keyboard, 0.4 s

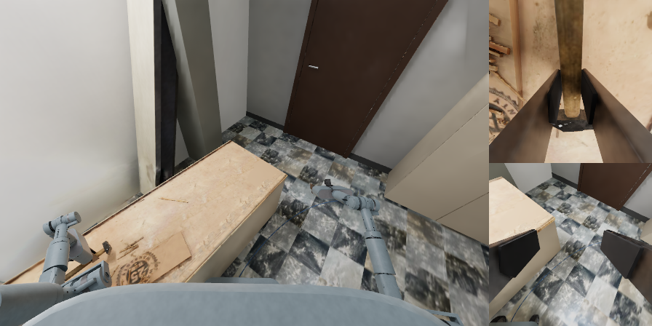R 439 764 558, 5 67 74, 100 -5 -2, 88. L -751 950 242, -4 100 -7, -75 1 67, 23. Base. Camera 1016, 1 72 69, 100 -1 0

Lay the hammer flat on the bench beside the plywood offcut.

R> x1 L> a1 f39 x13
